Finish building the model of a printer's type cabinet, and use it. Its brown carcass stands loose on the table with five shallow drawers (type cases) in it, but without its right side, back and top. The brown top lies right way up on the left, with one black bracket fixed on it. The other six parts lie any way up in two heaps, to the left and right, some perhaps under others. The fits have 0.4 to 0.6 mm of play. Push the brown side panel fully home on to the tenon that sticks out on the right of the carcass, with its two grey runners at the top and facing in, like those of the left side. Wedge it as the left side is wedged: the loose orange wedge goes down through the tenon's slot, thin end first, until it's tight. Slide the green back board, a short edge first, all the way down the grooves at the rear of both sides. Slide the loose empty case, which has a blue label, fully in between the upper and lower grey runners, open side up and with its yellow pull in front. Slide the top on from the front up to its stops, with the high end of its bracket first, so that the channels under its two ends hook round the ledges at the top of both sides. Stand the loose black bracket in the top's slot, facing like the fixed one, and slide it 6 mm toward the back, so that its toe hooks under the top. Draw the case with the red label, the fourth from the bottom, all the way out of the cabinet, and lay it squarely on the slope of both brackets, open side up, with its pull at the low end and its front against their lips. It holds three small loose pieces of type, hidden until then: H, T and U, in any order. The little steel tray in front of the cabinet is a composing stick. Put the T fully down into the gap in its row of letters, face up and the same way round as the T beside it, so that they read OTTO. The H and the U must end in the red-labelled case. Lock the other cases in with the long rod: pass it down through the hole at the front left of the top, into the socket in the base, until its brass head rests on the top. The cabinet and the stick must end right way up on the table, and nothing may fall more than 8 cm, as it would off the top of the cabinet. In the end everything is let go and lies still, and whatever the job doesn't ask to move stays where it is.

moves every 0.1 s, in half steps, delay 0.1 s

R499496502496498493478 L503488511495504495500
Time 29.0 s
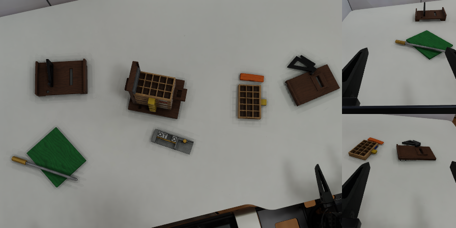C578 R583680263473506596596491527097 L426679224478507597597510521097

R501496504491498485478 L505474522490510489500
R498494506486498482487 L509468537483516487500
R498496508487498480500 L518472550477520486500
R498496508488498482500 L523478564474518487500
R498498508488498484500 L525484571474516489500
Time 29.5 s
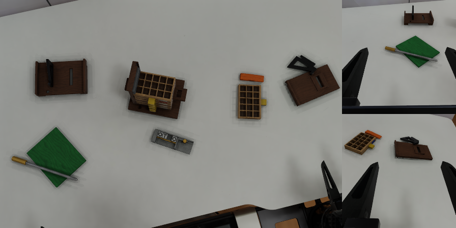C578 R583678264473515595594481529075 L429672230489515598599502510097

R498498508487498486500 L523490570473512491500
R497498510488498484500 L542496571475518493500
R497498510486496482500 L554496572476520496500
R499498512484496481500 L547500572476512496500
R498498508490496489500 L533506548484508500500
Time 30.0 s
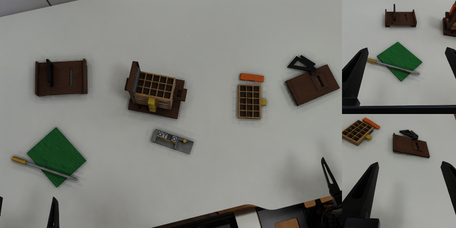C578 R582677266474528593590471534076 L436666245501530596600495500097

R498498508491496487500 L535510546485506500500
R497500510489494480500 L543504550485506500500
R496496515485494478500 L556502562484510500500
R497500512489496487500 L536508543487508501500
R497500512489496487500 L537516541487506503500
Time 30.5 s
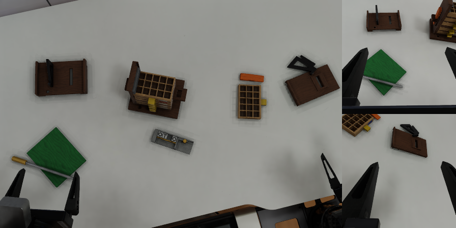C578 R582676269475539589583462540075 L446665256508538592600493495097

R497502512486494482500 L548512546487506501500
R497498518485492479500 L562512555487508501500
R497500520485492479500 L564518556487508503500
R503500521484496481500 L565522554487506503500
R497502520485492479500 L567524553489506503500
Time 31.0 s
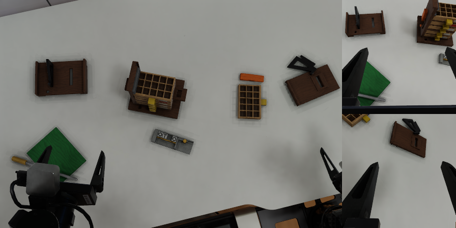C578 R580675272476550583574454549075 L457665266513544589599491490097

R499502512491496487500 L543522534491506504500
R495504511489492487500 L543524532491504504500
R496504514488492482500 L554520537491504502500
R496502522484492481500 L569522545491506502500
R495504513488494489500 L543522532493504504500
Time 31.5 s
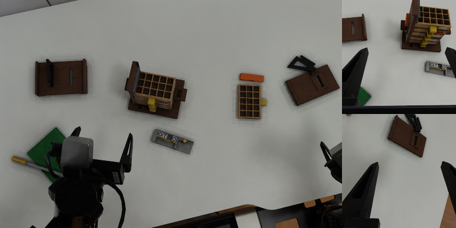C578 R580675276479561577564448558075 L470667275517548586599491486097

R496504514490492489500 L542528529493502504500
R496506515488488482500 L551526534491502504500
R496506522484490481500 L566526540491504502500
R493508527481486478500 L542526528493502502500
R492510531479484476500 L517524513495502505500
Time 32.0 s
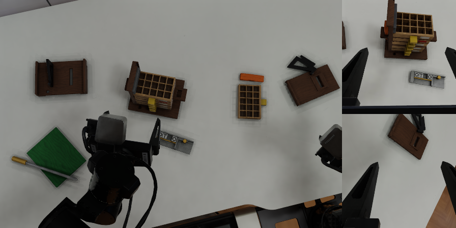C578 R579675281482570569551447568075 L482670282519552583598490484097

R493514535478482474500 L501514504
R491516533478480472500 L499504502
R491518533478478474500
R491518533475478475500
R493520533475480477500
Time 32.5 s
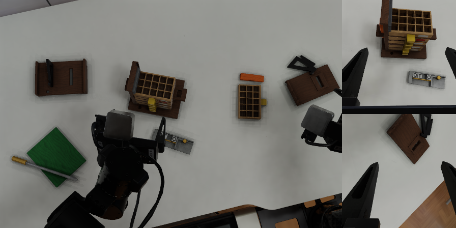C578 R577678288488584554525450583075 L483672283518554582598491484097

R493522533477480476500
R494524531477478477500
R492526529476476479500
R494528530474476479500
R497528528474476479500
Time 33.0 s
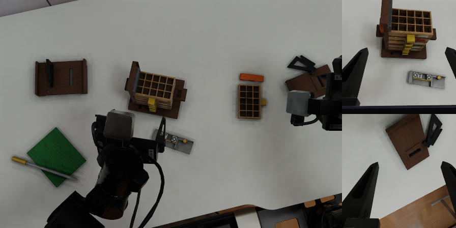C578 R575683296496593536499464593075 L483672283518554582598491484097

R499530529476476481500
R499530529475476483500
R502532525475478483500
R503530521477480484500
R503524513482486489500
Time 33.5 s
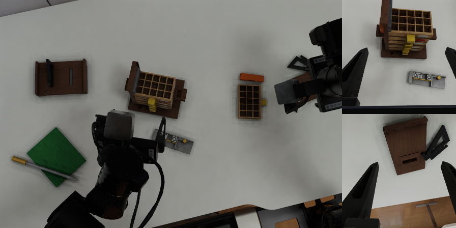C578 R575690303505598518474484595075 L483672283518554582598491484097

R502520509487490493500
R503516505489490495500
R505516505491492496500
R505516505491494496500
R503516505491492496500
